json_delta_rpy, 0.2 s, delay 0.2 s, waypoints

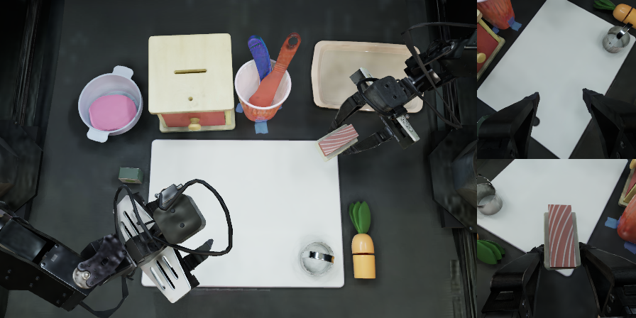R 50 -188 90, -43 69 -58, 84 54 2, 37. L -113 55 157, 38 -54 -75, -81 -58 0, 53. Camera -192 -12 826, 27 1 -96, 1 -100 0

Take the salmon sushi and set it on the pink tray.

{"right": {"position": {"x": 55.5, "y": -39.3, "z": -10.0}, "rotation": {"roll": -0.7, "pitch": 1.2, "yaw": -3.5}, "grip": 0.00}, "left": {"position": {"x": -2.5, "y": 1.8, "z": 0.8}, "rotation": {"roll": 0.0, "pitch": -0.5, "yaw": -0.8}, "grip": 0.88}}
